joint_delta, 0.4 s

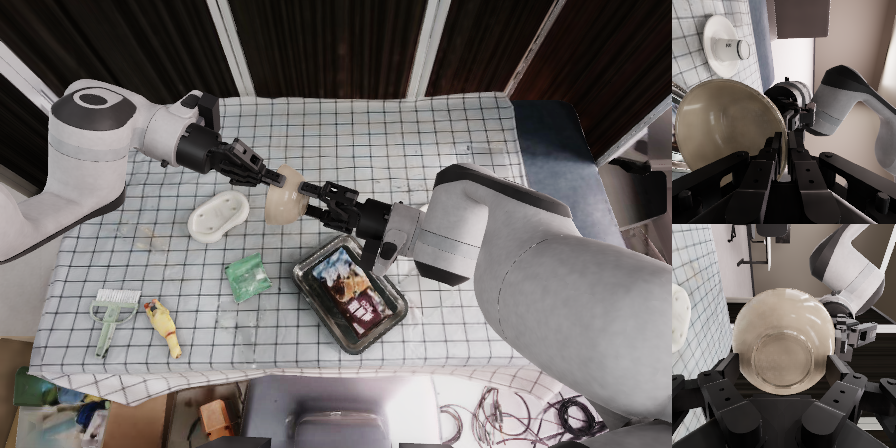R joints 10 13 0 -137 115 102 73, 525 52 262, 31 95 2, 0 -3 100, 78. L joints 39 22 -34 -108 -53 88 -8, 533 102 319, -27 -92 -28, -7 -27 96, 5. Camera 214 -24 861, 40 3 -92, 3 -100 -2

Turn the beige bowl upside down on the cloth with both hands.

R518441500487448598551499 L516568494510464450540495
